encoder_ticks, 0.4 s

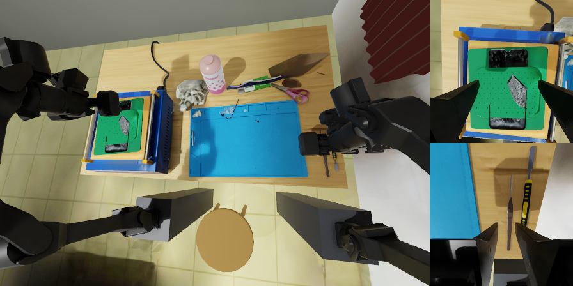R joints 12 91 57 -58 1 9, 247 -261 47, -3 -2 -100, 5 -100 2, 24. L joints 14 94 91 -73 0 11, 335 394 188, 25 6 -97, 7 -100 -5, 85. Camera 145 -25 601, 21 18 -96, 4 -98 -18
2185,3079,2696,1386,2056,2153,24,2212,3117,3085,1221,2051,2169,85

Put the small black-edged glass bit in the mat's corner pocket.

2355,3266,2983,1295,2050,2546,29,2212,3117,3085,1221,2051,2169,85
